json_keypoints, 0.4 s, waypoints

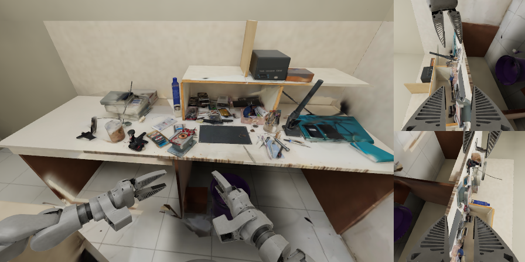R 430 -52 118, 89 35 -28, 21 23 95, 61. L 442 161 112, 60 -78 -17, -13 12 -98, 61. Base. Camera 52 25 633, 81 0 -59, 0 -100 0
{"right": {"points": [322.7, -94.5, 151.8, 421.6, -61.9, 79.9, 438.3, -43.1, 156.5]}, "left": {"points": [369.8, 254.4, 132.0, 436.5, 165.3, 71.6, 447.1, 156.0, 151.5]}, "base": [0.0, 0.0, 0.000]}

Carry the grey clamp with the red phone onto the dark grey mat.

{"right": {"points": [322.7, -94.3, 151.9, 421.7, -61.9, 80.1, 438.4, -43.2, 156.6]}, "left": {"points": [369.9, 254.5, 132.0, 436.7, 165.4, 71.6, 447.3, 156.2, 151.5]}, "base": [20.2, -1.5, 0.012]}
